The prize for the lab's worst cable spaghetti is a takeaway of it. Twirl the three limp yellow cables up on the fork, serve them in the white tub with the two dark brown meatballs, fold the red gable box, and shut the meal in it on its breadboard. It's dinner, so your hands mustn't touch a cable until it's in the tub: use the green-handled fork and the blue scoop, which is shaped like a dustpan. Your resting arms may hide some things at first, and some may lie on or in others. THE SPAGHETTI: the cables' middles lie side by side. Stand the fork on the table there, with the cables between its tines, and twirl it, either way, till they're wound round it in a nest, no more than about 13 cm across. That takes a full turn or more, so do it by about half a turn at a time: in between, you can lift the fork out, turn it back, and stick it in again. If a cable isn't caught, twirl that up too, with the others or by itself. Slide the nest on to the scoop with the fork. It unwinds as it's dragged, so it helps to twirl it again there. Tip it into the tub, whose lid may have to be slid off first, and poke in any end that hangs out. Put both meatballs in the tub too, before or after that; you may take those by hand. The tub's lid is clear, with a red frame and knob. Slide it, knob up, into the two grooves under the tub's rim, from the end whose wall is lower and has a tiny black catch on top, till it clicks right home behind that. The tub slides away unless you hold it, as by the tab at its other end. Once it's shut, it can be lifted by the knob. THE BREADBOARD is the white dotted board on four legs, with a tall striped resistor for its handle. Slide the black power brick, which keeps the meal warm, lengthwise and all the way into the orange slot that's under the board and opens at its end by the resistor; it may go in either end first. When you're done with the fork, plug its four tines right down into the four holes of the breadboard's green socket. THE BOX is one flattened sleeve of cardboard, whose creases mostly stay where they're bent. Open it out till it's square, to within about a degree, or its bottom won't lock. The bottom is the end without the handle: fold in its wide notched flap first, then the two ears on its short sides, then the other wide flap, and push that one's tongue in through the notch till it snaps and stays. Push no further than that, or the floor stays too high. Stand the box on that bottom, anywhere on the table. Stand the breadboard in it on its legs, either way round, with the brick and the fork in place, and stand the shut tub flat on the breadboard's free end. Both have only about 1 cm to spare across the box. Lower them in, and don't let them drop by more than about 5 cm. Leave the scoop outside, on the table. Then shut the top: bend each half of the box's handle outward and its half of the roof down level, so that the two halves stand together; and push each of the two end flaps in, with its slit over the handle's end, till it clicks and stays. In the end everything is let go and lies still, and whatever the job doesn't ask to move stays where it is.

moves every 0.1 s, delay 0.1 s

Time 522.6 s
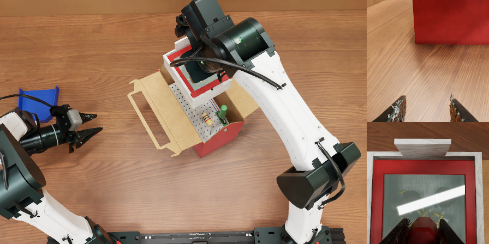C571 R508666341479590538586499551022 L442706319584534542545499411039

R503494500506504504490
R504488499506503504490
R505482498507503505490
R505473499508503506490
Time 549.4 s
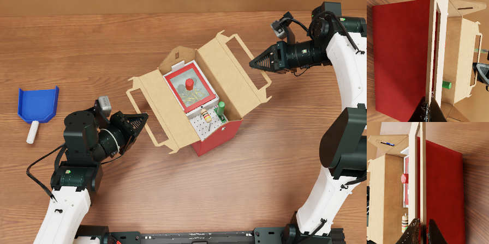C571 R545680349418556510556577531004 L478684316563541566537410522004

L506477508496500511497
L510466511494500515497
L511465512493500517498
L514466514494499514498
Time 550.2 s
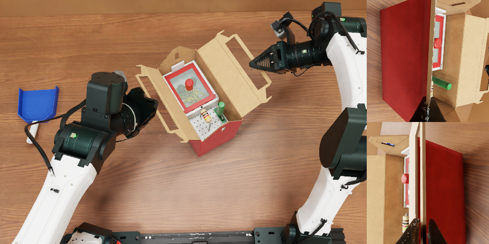C571 R545680349418556510556577530004 L486671320547568556561429536002

L529483521498499506498
L530490522498499506498
L530494522498499506498
L529501521498499507498
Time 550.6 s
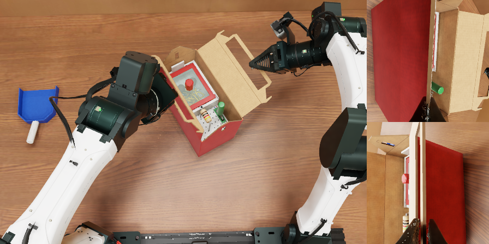C571 R544680349418556510556577530004 L496669325541575552567437539002

L528506521497499508498
L526511519496499510498
L524516518495499512498
L520517516494499514498
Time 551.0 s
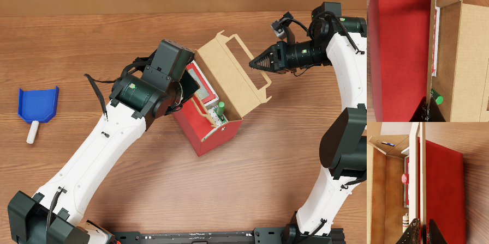C571 R544680349418556510556577530004 L504674330531583546574449543002

L517517514493499516498
L512512512494499514498
L510509510496499510498
L507504509499500505498
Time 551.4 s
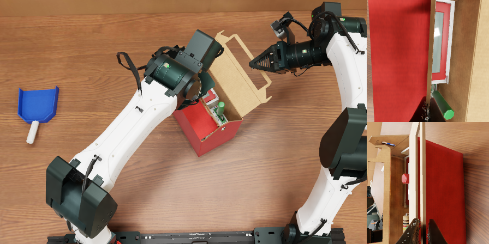C571 R544680349418556510556577530004 L508680332514592537582468547002

L506501508
L505501505501500500522
L504503503500500500522
L503503503500500500514
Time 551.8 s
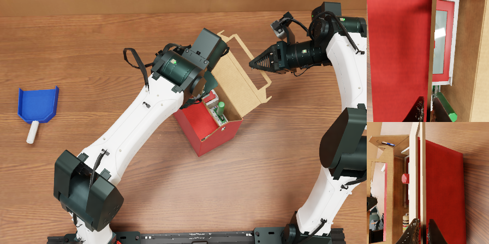C571 R544680349418556510556577530004 L508681332512593535583471548023

L502503504
L502490503502500499500
L502478502503499498500
L501471499504499498500
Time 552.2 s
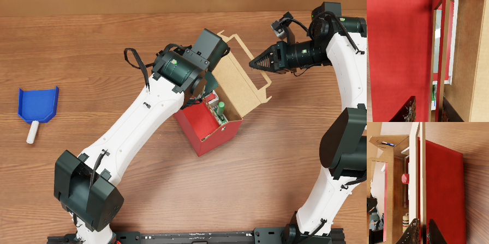C571 R544680349418556510556577530004 L508680332512593535583471548023

L501468498504499497500
L499473497503499498500
L498474498504499498500
L499479500504499498500
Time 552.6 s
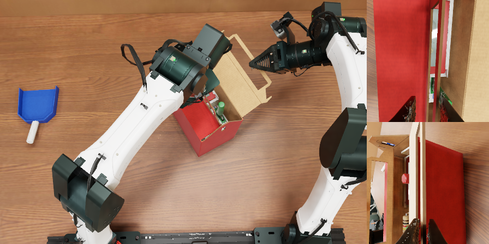C571 R544680349418556510556577530004 L509675331512593535583471547023

L499482501504499498500
L499491501502499499500
L498499500500499501500
L498499500
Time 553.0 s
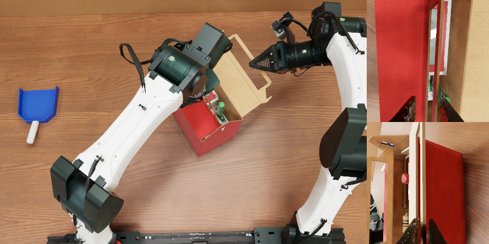C571 R544680349418556510556577530004 L509674330512593535583471547023

L498499500
L498498500
L498499500
L498499501
L498498501
L498498500
L498498501
L498499501
L498499501
L498499501
L498498501
L498498500
R493492496503499495497 L487498501503504499495
R487483493506499490497 L475497502505509499495
R481474489508500486497 L457492503510519498486
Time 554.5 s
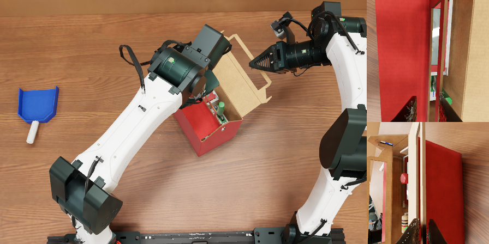C571 R544678349421560511560573534004 L506675330513592536584470545019

R477470487509500484498 L444486506515527497488
R476474486506502488500 L441485507519535497489
R474478485503502492500 L446488507520541498495
R472488484500502497500 L465501516519545499500
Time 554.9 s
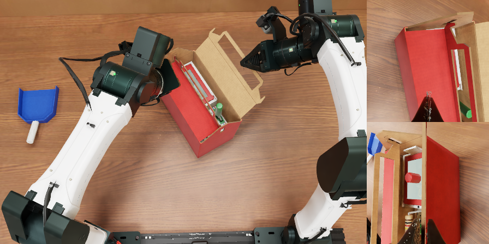C571 R536670344431570516569559541002 L487671334524584548589461524000

R471495483 L482511524519548499500
R472505484498503501499 L500510534521549498500
R473511485498503500499 L508509541523549497500
R477518487500503497499 L513507543524547496500
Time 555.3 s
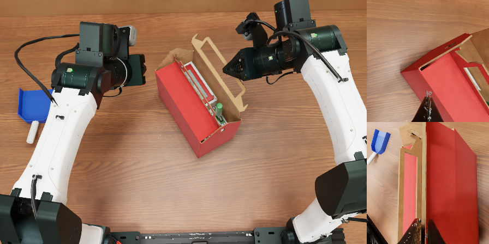C571 R525668338432571516570558542002 L477674344544575550589460480000

R480523488502503493499 L513500544526545495500
R485525491505503488499 L511497537524540495500
R488526493508503484499 L509497532522535494500
R494521496508503485499 L507496522518528495500
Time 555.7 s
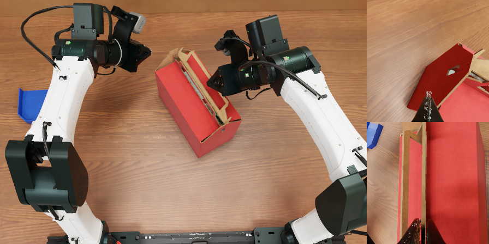C571 R516676333439576520575548545002 L479678358565565540572465440000

R498515498507503487499 L505495518515522495500
R501507500503503493499 L503493510511514496500
R502503501501503497499 L501493507508509496500
R504502502499503499517 L502493502505505497500
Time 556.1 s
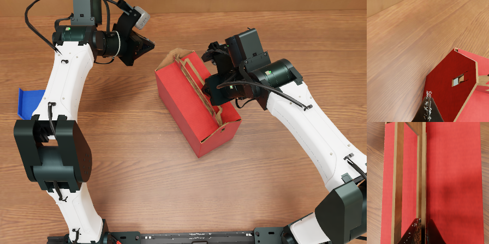C571 R514680332450582527581534549002 L481679363573559534558471424000

R505502502498503500517 L503494501503503497500
R505501503498503501511 L502496501502502497500
R505500504499503501500 L502496501502502497500
R509487503500503502500 L501496502502502497500
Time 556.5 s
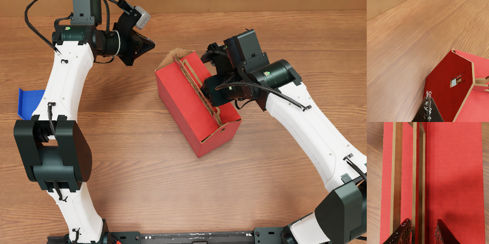C571 R514681331450583526581533549018 L481678363574558534557472423000

R513474503502502503500 L501496501502502497500
R508468504504502496506 L501496501502502497500
R500462508507501490506 L501496501502502497500
R493462513510501482540 L500496501502502497500
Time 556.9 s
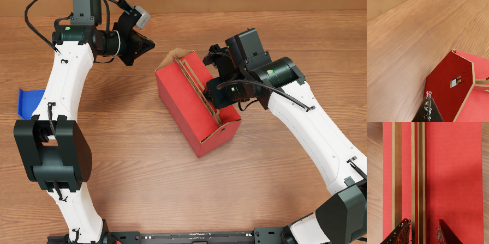C571 R516678328454586523582531548022 L481678363574558534557473423000

R486470516510502476540 L501496501502502497500
R490484519509503478540 L501497501
R497490522508505482525 L501498501
R505494520506507489512 L501498501
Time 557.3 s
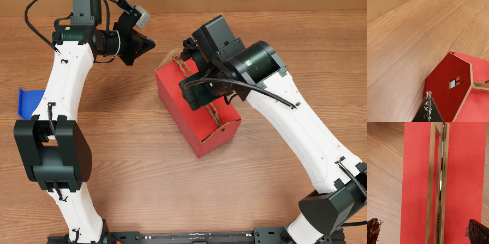C571 R510668327472592527583509555078 L482678363575557534556472422000

R505495519505507495500 L501498501
R507498513503506498500 L500498501
R508499509502506499500 L500498501
R507500508501505500500
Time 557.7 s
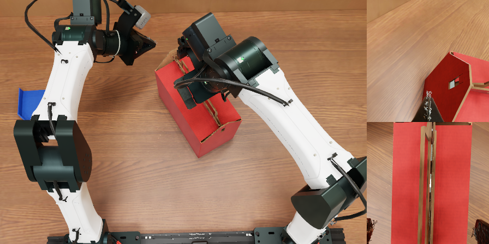C571 R510667329479593532584501554085 L482678363575557533556472422000

R506500508500505500500
R505500507500505501500
R505499507500505501500
R505499508500505501500
